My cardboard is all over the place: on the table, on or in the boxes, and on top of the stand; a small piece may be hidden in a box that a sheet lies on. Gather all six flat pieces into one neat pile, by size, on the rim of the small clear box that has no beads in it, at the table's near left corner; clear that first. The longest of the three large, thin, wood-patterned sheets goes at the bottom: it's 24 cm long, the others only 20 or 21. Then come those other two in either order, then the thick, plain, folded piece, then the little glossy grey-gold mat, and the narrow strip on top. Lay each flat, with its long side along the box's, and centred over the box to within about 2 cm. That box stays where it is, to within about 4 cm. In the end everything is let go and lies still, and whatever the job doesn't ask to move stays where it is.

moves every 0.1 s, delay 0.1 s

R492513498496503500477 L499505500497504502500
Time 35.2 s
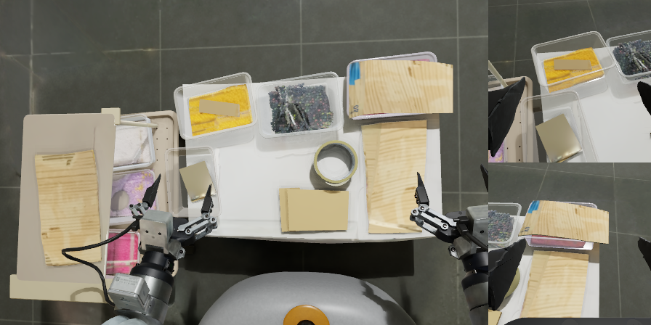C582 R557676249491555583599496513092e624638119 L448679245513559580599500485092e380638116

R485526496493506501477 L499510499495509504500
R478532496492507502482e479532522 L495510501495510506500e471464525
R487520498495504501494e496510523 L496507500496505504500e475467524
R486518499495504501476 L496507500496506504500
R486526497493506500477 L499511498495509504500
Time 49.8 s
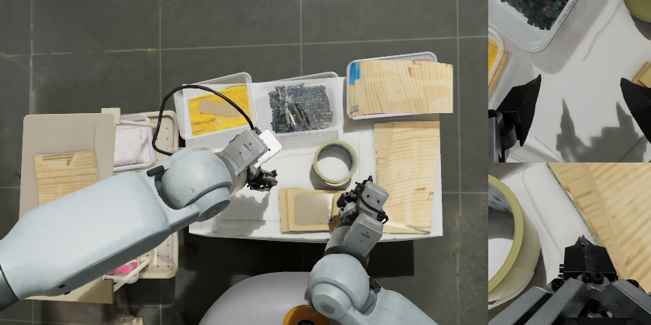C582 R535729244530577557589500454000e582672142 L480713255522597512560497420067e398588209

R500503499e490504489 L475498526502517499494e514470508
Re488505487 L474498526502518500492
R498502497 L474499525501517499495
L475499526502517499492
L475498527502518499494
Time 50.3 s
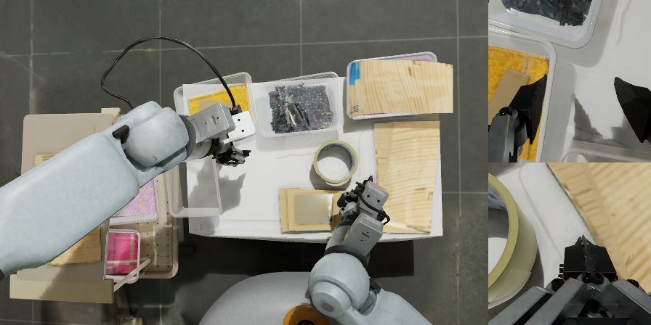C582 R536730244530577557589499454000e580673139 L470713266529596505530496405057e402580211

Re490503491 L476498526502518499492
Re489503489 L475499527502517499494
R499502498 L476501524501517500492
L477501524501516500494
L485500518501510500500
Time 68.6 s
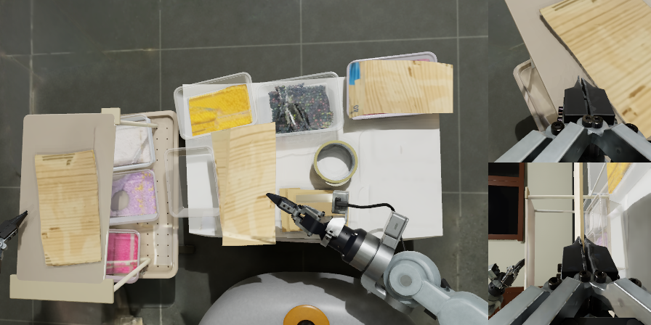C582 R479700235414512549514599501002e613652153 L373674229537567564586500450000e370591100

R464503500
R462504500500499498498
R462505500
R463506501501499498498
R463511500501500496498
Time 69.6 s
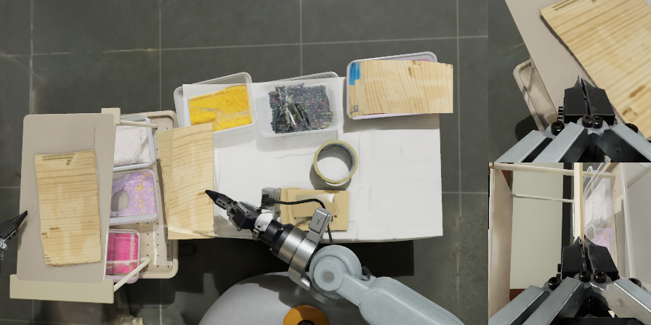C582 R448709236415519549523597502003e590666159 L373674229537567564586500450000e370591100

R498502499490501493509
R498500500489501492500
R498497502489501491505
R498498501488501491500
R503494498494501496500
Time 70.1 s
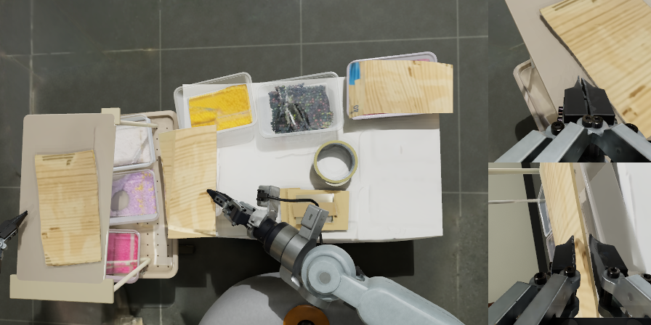C582 R448714236421543544539590482013e590666161 L373674229537567564586500450000e370591100

R509493496e508499491
R515500493
R514501494
R510499495
R506500497
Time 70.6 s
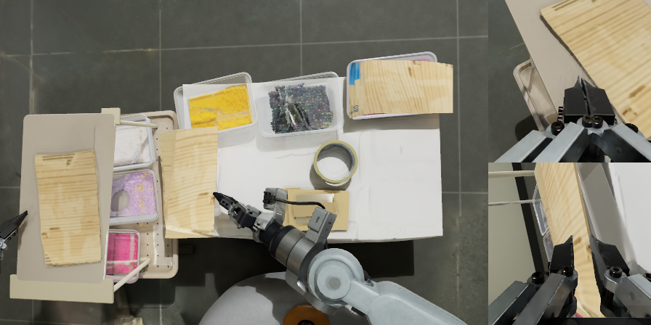C582 R453712234422545544540589479014e593665160 L373674229537567564586500450000e370591100

R504500497
R506500497
R507500496
R507500496
R506500496
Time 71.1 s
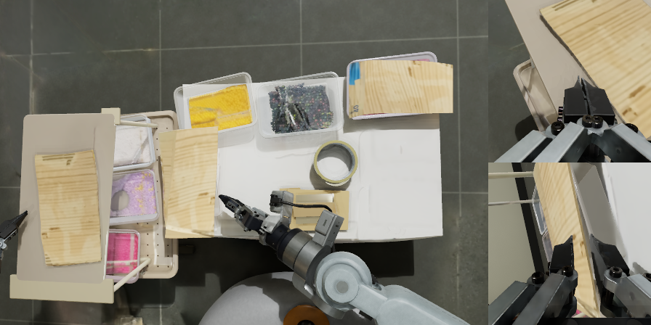C582 R456712233422545544540589479014e595664158 L373674229537567564586500450000e370591100

R504501498
R501501499
R500500499
hold
R498486499500495504500 L500504500
R496471499501490507500 L500508500
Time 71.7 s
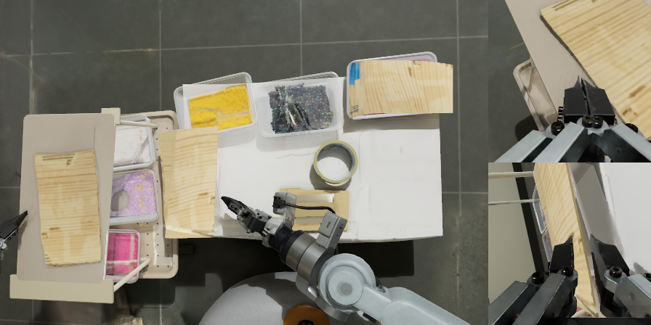C582 R457711231421544542539590479014e597663158 L373675229537567564586500450000e370591100

R497466505503490507500 L500510500
R490467505503490507506 L499507500
R483468503502489508506 L499505500
R483472505502491507500 L499504500
R480474505502491507500 L505503500
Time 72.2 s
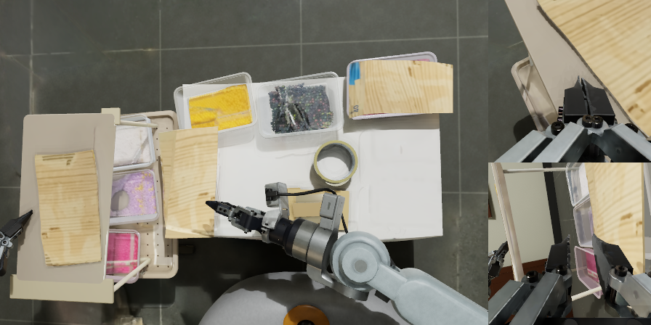C582 R452695231409532527530595489019e598660165 L373678229537567564586500450000e370591101

R476474503502489508500 L510502501
R476476505502490508500e481502520 L513501500
R476478505502490507505e479500522 L513501499
R474477504501490507505 L513501499
R475478505502491507500 L512502499
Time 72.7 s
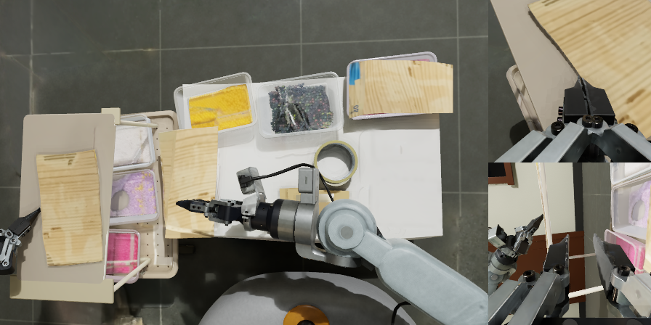C582 R440682231402518510518598496022e591659175 L378678230537567564586500450000e370591101

R472487501502490507500 L512502499
R472495500501491506500e476488534 L511501499
R474498500501492505500e478484534 L511501498e499494501
R480501500502493503500 L508502498e499494501
R489502500501497501500 L510502499
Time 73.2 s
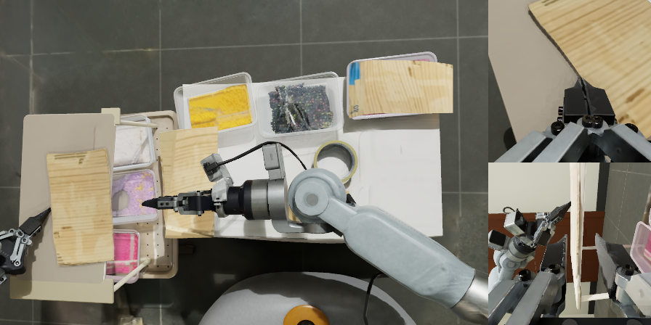C582 R428675231400505494505600501024e580656189 L383678231537567564587500450000e370590100

R496502501e500487515 L513501499
Re504483518 L513502499
R501503500 L507502498
R501502500 L506502498
L507501499
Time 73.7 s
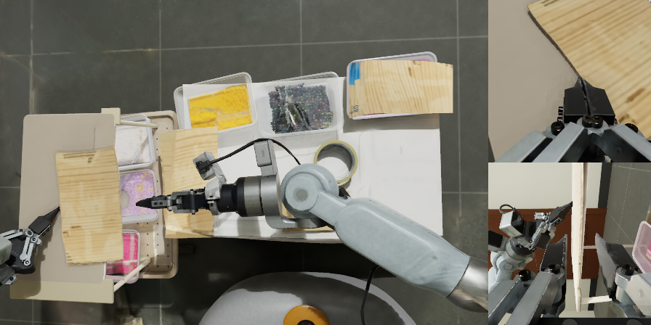C582 R426675231400505493505600501024e579651195 L387678231537567564586500450000e370590100

Re502485515 L508501498
Re502482517 L508502498
R501503500 L507502498
L504501498
L501501498
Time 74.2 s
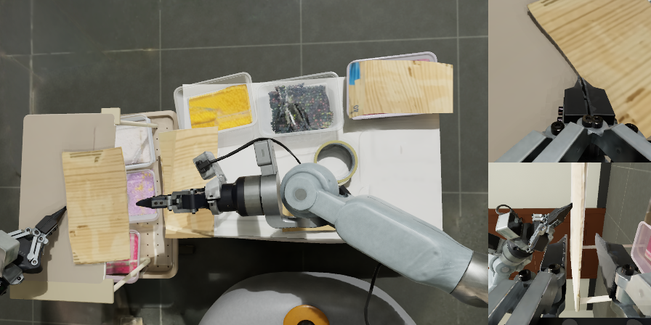C582 R426676231400505493505600502024e579648198 L391678231537567564586500450000e370590100

L499502498
L499502498
L500501498
L500501498
hold
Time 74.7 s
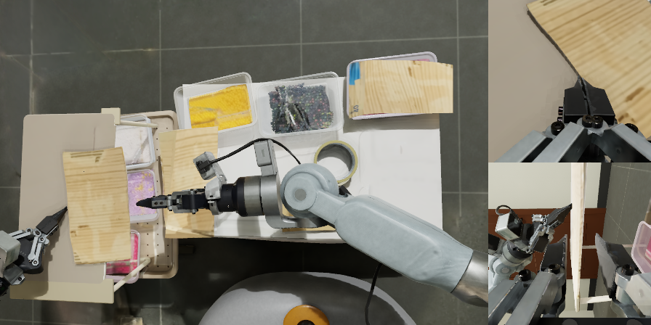C582 R426676231400505493505600501024e579647198 L391678231538567564586500450000e370590100

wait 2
R492500499 L495493500499500500514
R485500499500499500500 L491485500499500500507
R482500497 L493471505501500500536
R484500498e486493510 L499466508501500500531
R488501498e489491511 L503465509502501500524
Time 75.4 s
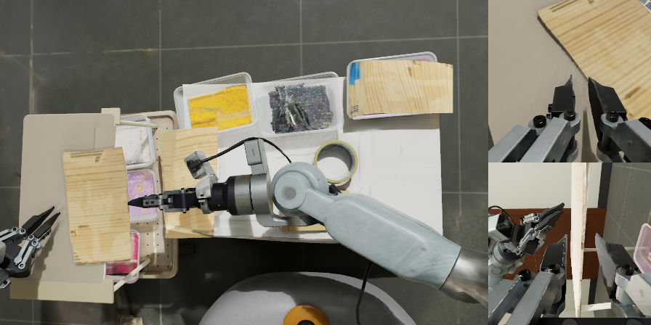C582 R421676232400505492505600501024e575648200 L389672231537569562587498450021e371589098

R491500497 L503474507502501500508
R488501497 L501487505e500496500
R484500497 L502494503e499496501
R486499497 L502498502
R494500498499499500485e493494506 L502497503
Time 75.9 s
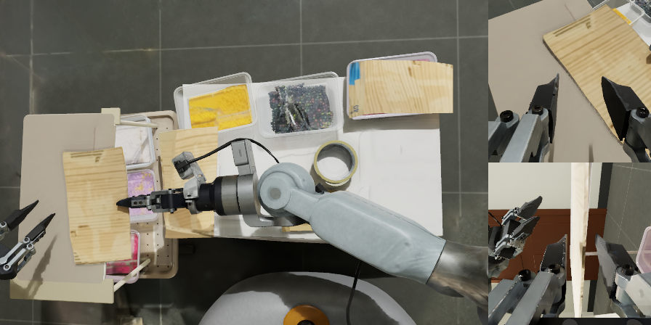C582 R416676231400505492505600502024e571646203 L389665232537568563586499450036e372589097

R498501499499499500485e497494506 L501497503
R499501499501499500489 L501497502
R498499497 L501498502
R498499497
R498499498
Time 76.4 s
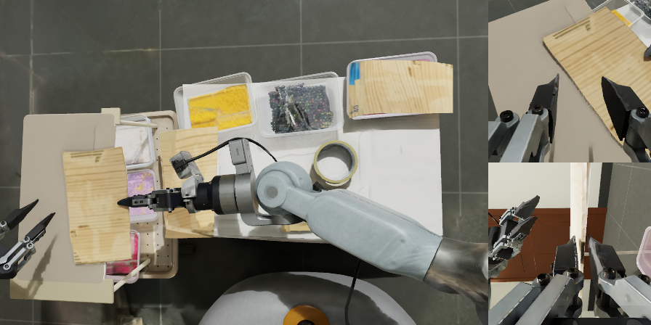C582 R415677231400505492505600501010e570644204 L389664232538568563586499450036e372589097

R498499498
R499496499500500500489
R500494499500500500489
R500491500500500500494
R501492502
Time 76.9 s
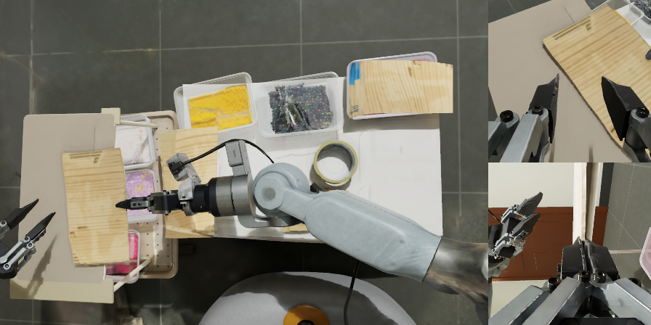C582 R414675230401505491505600501002e570644205 L389664233538568563586499449036e372589097

R501490502e503491507
R501491502e503490507
R502493500
R502494500
R501497501
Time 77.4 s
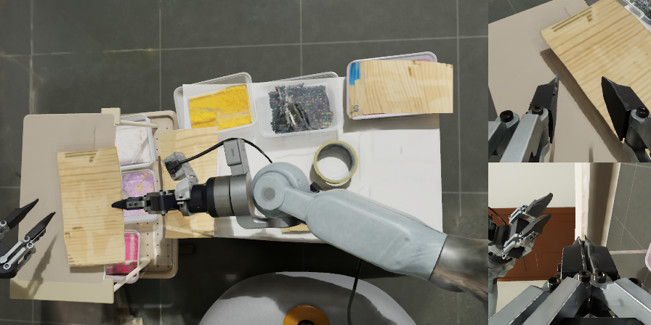C582 R414671230401505491505600501002e571641206 L389664233538568563586499449036e372589097

R501498502
R501499502
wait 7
R515500504
R529500508
R536501512
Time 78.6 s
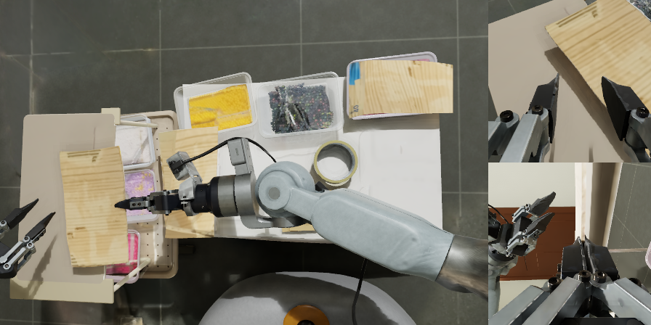C582 R418670232401505491505600501002e574640206 L389664233538568563586499449036e372589097

R534500510
R534499509
R535499510
R535501510
R535503510e521484500
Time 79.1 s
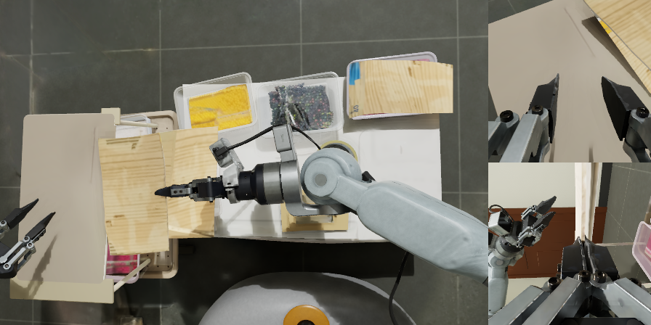C582 R436670237401505491505600501002e587636204 L389664233538568563586499449036e371589097

R534505510e519482502
R524519506500500497498 L513501500500503500510
R514533504500500495498 L526502501499506500510
R509536501500499495498 L531503501499508500508
R504538500500499495498 L530504500499508501512
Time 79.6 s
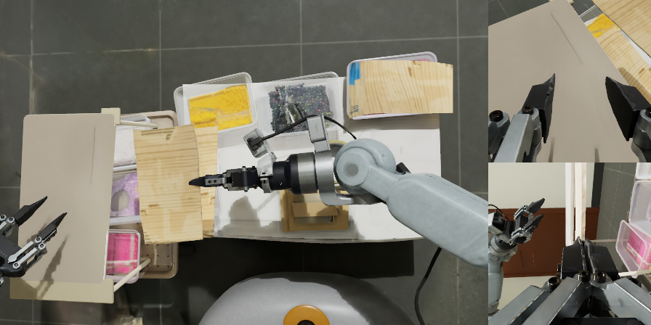C582 R449678240401509491509600502002e592632204 L396664233541568561584499445044e371589099

R499539499500500495498e486503506 L530505498499508501511
R497540497500500495498e484503506 L532504499499508501508
R497540498500500495498 L531504499499508501512e494493514
R497539500501500495498 L532505499499508500510e493492516
R498539498500500495498 L530504500499507500508
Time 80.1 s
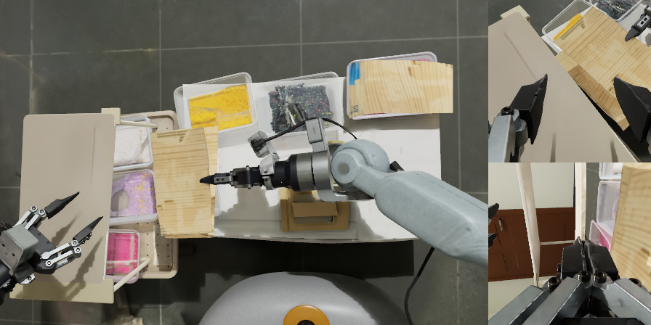C582 R449696241402517492517599503002e586634206 L411666233548569554575500434059e368587105

R499531498500500496498 L532504500499508501531
R499525499e487502504 L536503500499509501529
R499517499500500498498e488499505 L529503499499507501522
R500513498500499495514 L529504499499507501508
R500507500501499494508 L532504500499509501500
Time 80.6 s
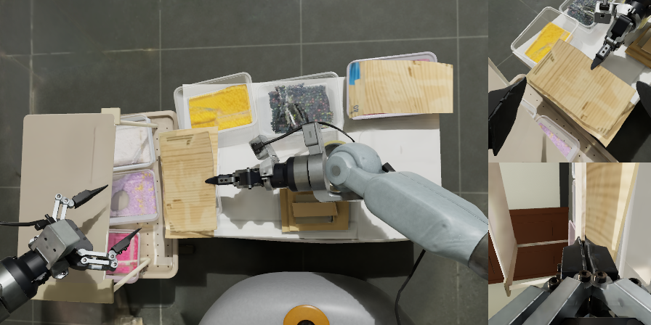C582 R448709240403523492523597503003e581636207 L427667234554570547566500425091e365587114

R498503498501499495506 L529503499499508500500
R499502498501500493500 L528504499498507501500
R501503498501500492500 L530505499498508501500
R500500498501499493500e500483510 L530503500499508500500
R499502498501499491506e499480512 L514502500500503500500
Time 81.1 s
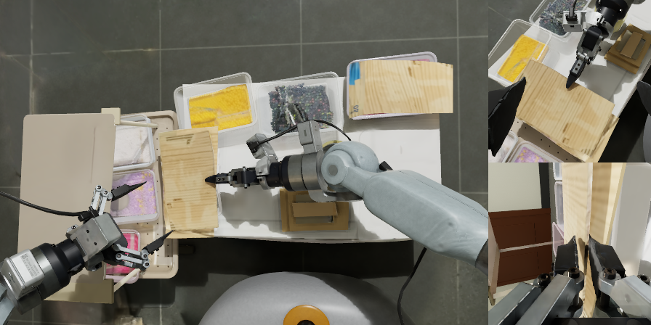C582 R448711241406535492534594504010e582632209 L443668234560571537554499416092e363588124

R499503497501499488506 L503502499
R504499496501499493505 L499502498
R511497496 L499502498
R512502499 L499502498
R509501500 L499502499
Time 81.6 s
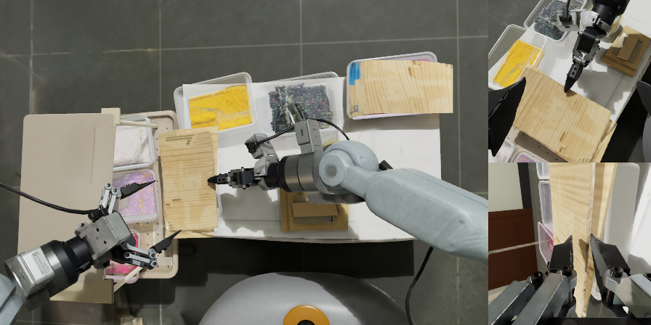C582 R451711241411545493545589505015e584626212 L445668234560571537553499415092e362588127

R508499498
R511501500
R507501499e500492504
R505501499e499491505
R506501499
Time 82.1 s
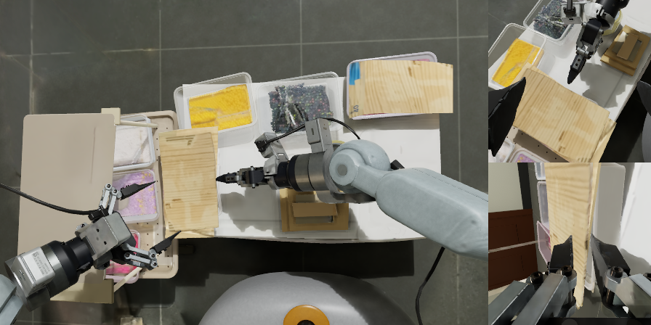C582 R455711241411545493545589505015e587624211 L445669234560571537553499415092e362588127

R506501498
R508501499
R507501499
R504501499
R501501498e497495503
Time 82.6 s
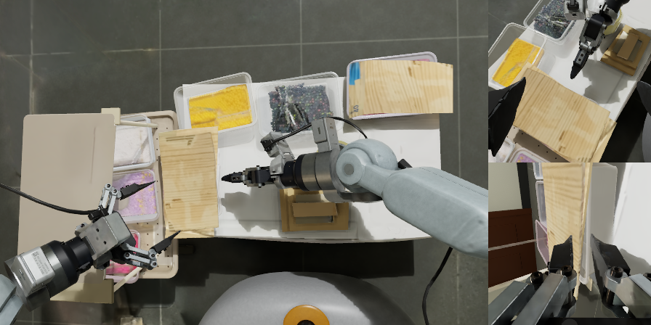C582 R458711241411545493545589505015e588622212 L445669234560571537553499415092e362588127

R500501498e497495503
R499501498
R498500497
R499500498
R499501498
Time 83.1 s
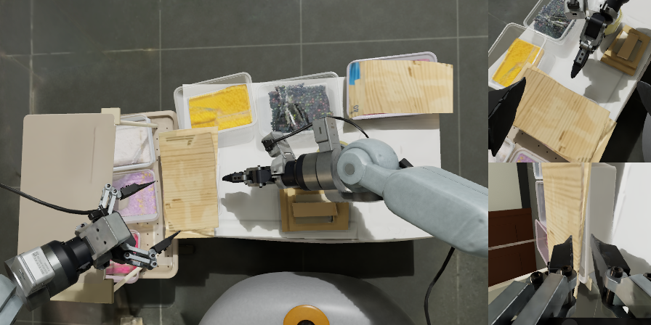C582 R458711241411545493545589505015e588621212 L445669234560571537553499415092e362588127

hold
hold
hold
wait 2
R514493502501507501500
R527486504501513502500
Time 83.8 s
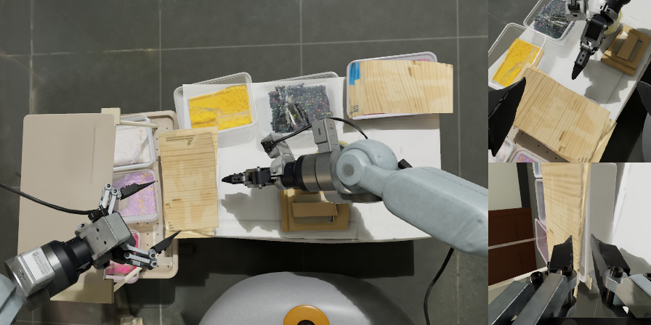C582 R458711241411545494545589505015e589621212 L445669234560571537553499415092e362588127

R526488500500511502500
R523488499501511502500
R528489501502514502500
R525494500501510501500
R520496498500508502500e523505479 L512508498500503501500
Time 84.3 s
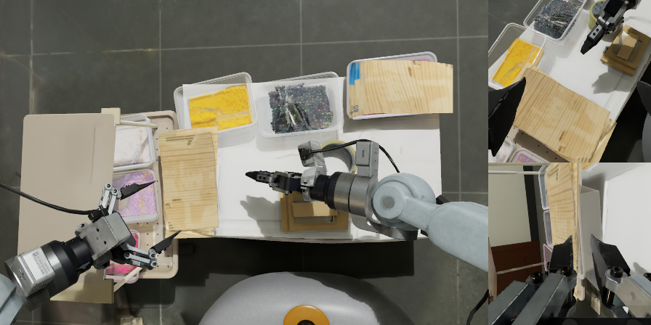C582 R472706244411543516543590498015e605618203 L445669234560571537553499415092e362589128

R522496503501510502500e523507477 L524517497500506501500
R530500505501513501500 L532521494499508500500
R516499501500507501500 L519513496499505500500
R516499500500507501500 L518513497500504501500
R522498505501510502500 L523517498501505501500
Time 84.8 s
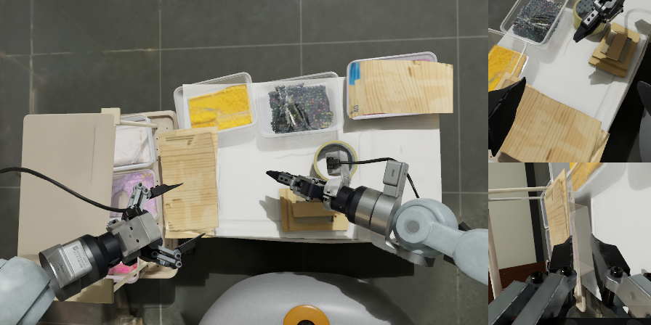C582 R482705246414540531540591493015e614620194 L455676232562572531546499411092e362590137

R529500504501512502500 L532521494499507500500
R517500502501507501500 L518512496499504500500
R516500502501507501500 L517512497500504501500
R523498505501510501500 L524517498500506501500
R530501504501512501500e515505475 L532521495500508500500
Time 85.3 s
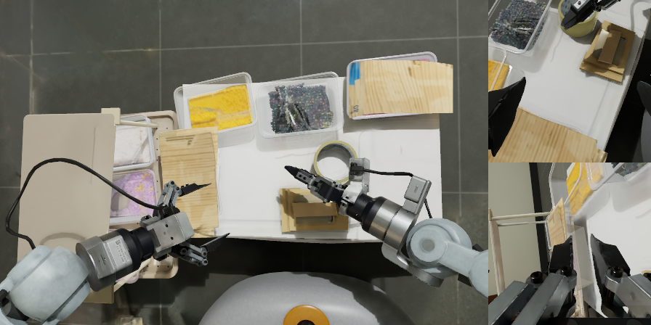C582 R492704248419537546536593489015e620620187 L467684231564573526538499407092e362592149

R517500502501507501500e510506483 L517513498500504500500
R516500502500508502500 L516514497499504501500
R523498506501511502500 L523517498500505501500
R529501504501512501500 L530521495500507501500e509519529
R517500502501507501500 L517513497500504500500e506514515
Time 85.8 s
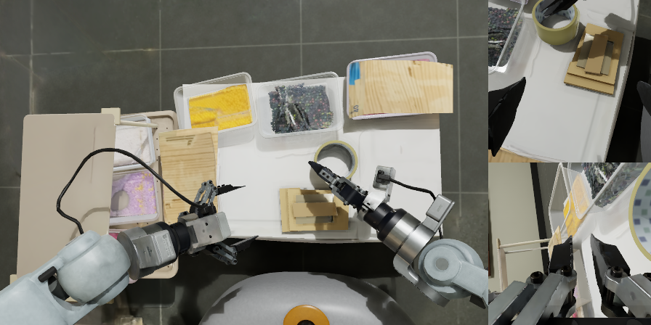C582 R504705251428534560532594484015e624622179 L479692229565573519528499404092e366596163

R517499502501507501505 L517512500500504500500
R524499506501510501505 L523517500500506501500
R529501505501512501500e508506479 L530521496500507501500
R517500502501507501500e505507483 L516513498500504501500
R517500502501507501500 L516513498500504500500
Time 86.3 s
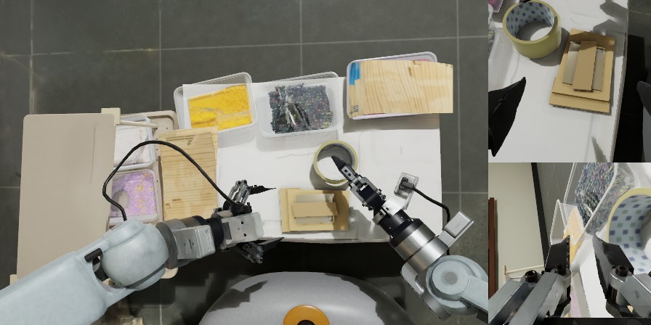C582 R514705253438532572528594482019e627623172 L491700227567574512519499402092e371603176

R524498506502511502500 L523518498500505501500
R529500505501513502500 L530522496499507501500
R517501501500507501500 L517513499500504500500e511515513
R517500503501507500500e503507483 L514515500500504500500e511515511
R524499506502510501500e503510479 L520521499500505501500
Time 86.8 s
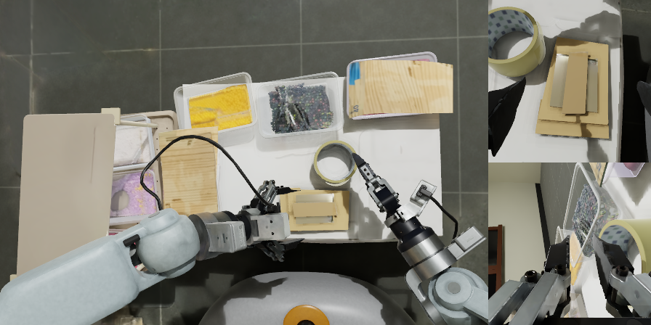C582 R524704255449529581522595480019e628626167 L501708226567574506511499401092e379610185

R530501505501512502500 L527524499500507501500
R531501506501512501500 L522529501500506501500
R531501506501513501500 L517532503500505501500
R530500505502513501500e500513476 L514534502500504501500
R532501506502514501500e498517471 L507521501
